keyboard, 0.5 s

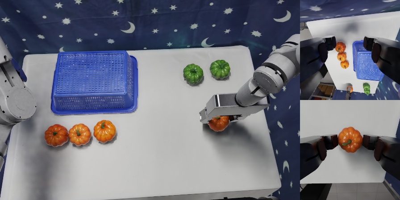R 255 957 344, 1 99 16, 100 -1 2, 76. L -446 822 385, 6 99 -13, 7 12 99, 101. Camera 1018, 0 92 40, 100 0 0

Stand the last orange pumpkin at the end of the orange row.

R> a127 r23 s10 k2 q31 x1
